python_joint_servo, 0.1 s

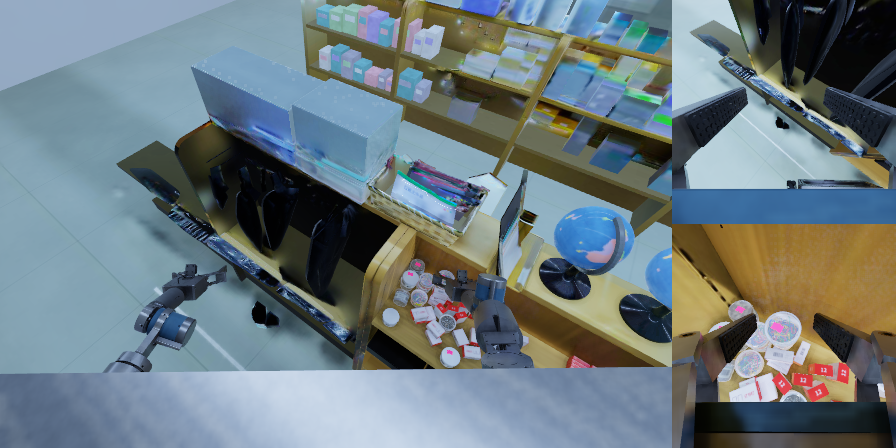R joints 125 -113 -10 -44 -163 -14 91, 575 -385 139, 69 -12 -72, -17 -99 0, 75. L joints -83 -94 98 -78 23 26 -23, 569 399 210, 73 1 -68, 2 -100 0, 92. Torso joints 403. Base. Camera 51 -3 1103, 61 0 -79, -1 -100 -1
right.servo_j([2.177, -1.964, -0.173, -0.770, -2.846, -0.253, 1.580])
right.gripper.move(0.075)
left.servo_j([-1.445, -1.638, 1.716, -1.359, 0.393, 0.452, -0.404])
left.gripper.move(0.092)
torso.move(0.403)
base.move(0.000, 0.000, 0.000)

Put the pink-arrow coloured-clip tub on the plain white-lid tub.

right.servo_j([2.168, -1.924, -0.198, -0.694, -2.787, -0.214, 1.549])
right.gripper.move(0.077)
base.move(0.000, 0.000, -0.001)
